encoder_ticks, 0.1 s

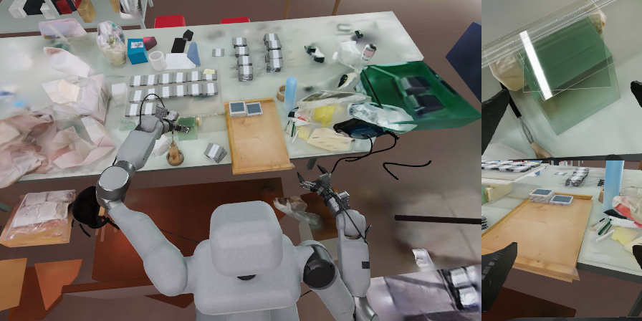R joints -100 62 72 134 41 -31 -26, 421 -317 183, 92 29 -25, 30 -95 1, 100. L joints -36 -53 89 -54 -98 33 17, 781 267 86, 55 -27 -79, -43 -90 1, 100. Camera -122 16 1236, 50 -3 -86, -8 -100 -1
914,2751,2869,3569,2513,1701,1747,100,1634,1441,3057,1437,936,2424,2236,100

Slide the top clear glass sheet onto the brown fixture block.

914,2751,2869,3569,2513,1701,1747,100,1631,1441,3063,1437,933,2422,2234,100
